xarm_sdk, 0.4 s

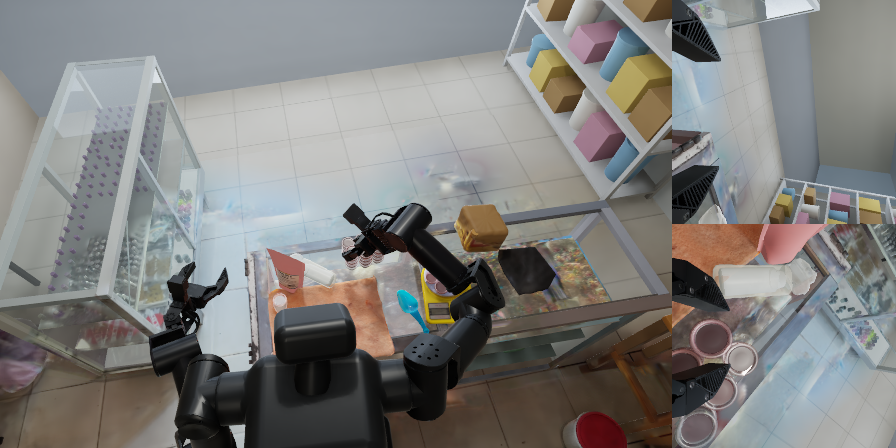R 511 -123 125, 33 38 -87, 75 -66 0, 59. L 480 337 138, 93 -26 -27, -27 -96 0, 103. Camera -176 -46 1328, 55 -2 -84, -6 -100 -1
right.set_servo_cartesian([511.5, -122.6, 124.6, -179.9, -30.0, 48.4])
right.set_gripper_position(484)
left.set_servo_cartesian([480.4, 336.9, 138.5, -179.5, -74.1, -16.0])
left.set_gripper_position(850)

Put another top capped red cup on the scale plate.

right.set_servo_cartesian([512.2, -122.8, 118.7, -180.0, -30.1, 48.0])
right.set_gripper_position(325)
